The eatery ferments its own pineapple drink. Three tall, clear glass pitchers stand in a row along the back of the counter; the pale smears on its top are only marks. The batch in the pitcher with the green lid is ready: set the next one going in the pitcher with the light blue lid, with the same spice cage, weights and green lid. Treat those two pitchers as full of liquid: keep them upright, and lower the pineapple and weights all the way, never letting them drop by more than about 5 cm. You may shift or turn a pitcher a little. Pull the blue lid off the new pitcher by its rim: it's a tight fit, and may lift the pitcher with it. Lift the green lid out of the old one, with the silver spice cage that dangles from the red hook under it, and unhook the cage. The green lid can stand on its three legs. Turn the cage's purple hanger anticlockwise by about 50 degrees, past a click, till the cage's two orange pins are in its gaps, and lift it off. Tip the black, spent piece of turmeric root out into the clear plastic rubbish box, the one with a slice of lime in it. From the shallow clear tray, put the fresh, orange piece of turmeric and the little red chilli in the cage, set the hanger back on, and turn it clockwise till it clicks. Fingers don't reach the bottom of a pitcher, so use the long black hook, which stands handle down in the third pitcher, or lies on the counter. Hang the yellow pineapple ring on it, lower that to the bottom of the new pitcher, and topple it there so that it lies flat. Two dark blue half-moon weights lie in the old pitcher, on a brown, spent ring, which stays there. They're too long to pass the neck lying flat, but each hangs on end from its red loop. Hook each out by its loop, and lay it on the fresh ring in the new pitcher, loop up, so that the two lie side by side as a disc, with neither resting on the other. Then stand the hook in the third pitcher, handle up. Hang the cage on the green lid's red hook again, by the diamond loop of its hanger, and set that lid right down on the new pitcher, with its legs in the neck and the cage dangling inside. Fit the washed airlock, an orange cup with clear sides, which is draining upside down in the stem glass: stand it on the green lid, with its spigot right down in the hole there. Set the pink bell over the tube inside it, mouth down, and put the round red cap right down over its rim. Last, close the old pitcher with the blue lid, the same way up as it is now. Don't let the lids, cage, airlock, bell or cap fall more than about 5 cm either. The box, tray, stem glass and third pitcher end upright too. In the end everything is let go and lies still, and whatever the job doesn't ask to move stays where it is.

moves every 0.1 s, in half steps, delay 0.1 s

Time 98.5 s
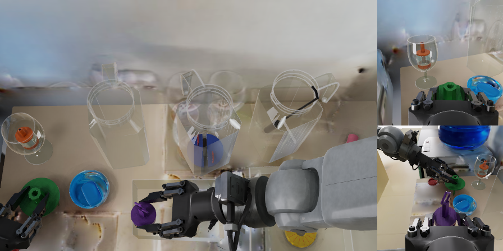C566 R483704291421562503504501600045e587578278 L429725309530542586595498468045e392672160

L498504498
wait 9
L490480469
L479460437
L504456432504506498500
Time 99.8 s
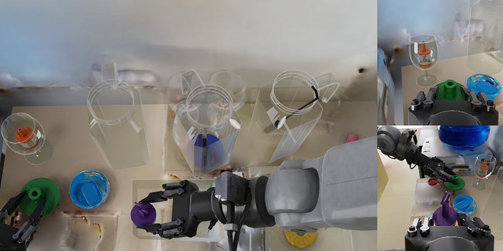C566 R483704291421562503504501600045e587578278 L428724304530542586595498468045e393669157

L535460442508510497500
L574472453511516493500
L603476462513522490500e493470493
L617480466513524490507e481480504
